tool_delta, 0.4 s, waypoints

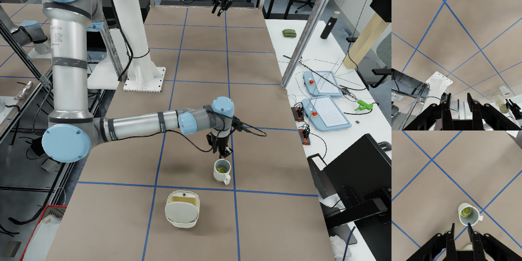R 104 812 452, 3 100 -5, 66 -5 -75, 37. L 126 579 1304, -43 82 -38, 66 0 -75, 45. Camera 988, 0 81 58, 100 0 0

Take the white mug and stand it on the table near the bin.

R500500496500500500499 L500500500500500500499
